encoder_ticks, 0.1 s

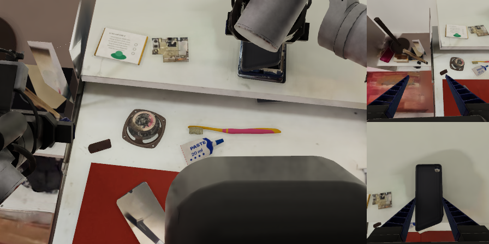R joints -99 -40 85 -67 -76 65 -26, 584 -118 181, 50 -6 -87, -12 -99 0, 68. L joints -17 63 -14 -127 39 70 49, 444 275 154, 67 -8 -74, -12 -99 0, 98. Camera -43 40 1071, 46 -1 -89, -3 -100 0
921,1595,3012,1282,1187,2790,1754,68,1855,2770,1893,600,2491,2846,2603,98

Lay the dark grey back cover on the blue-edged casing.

939,1611,3019,1318,1195,2774,1756,53,1855,2770,1893,600,2491,2846,2603,98
